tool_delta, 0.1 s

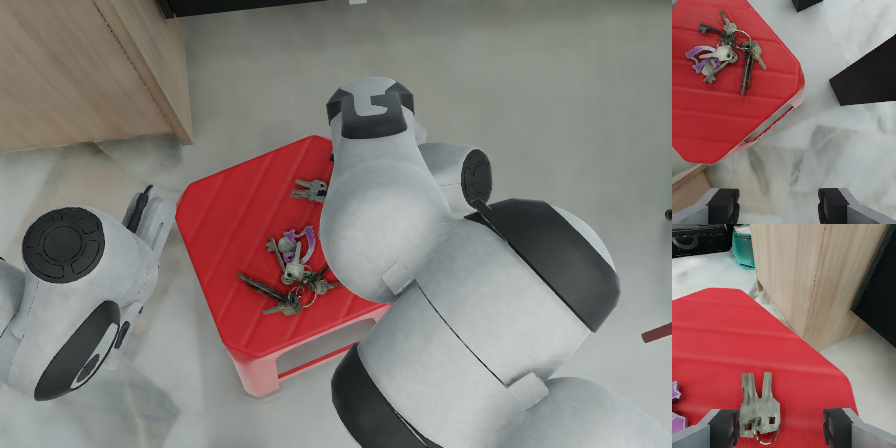R -6 1112 303, -60 77 22, 32 -2 95, 48. L -234 959 125, 0 100 0, -31 0 -95, 43. Camera 1157, 0 98 21, 100 0 0

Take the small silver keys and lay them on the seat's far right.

R491514453502502501502 L500500500500500500501
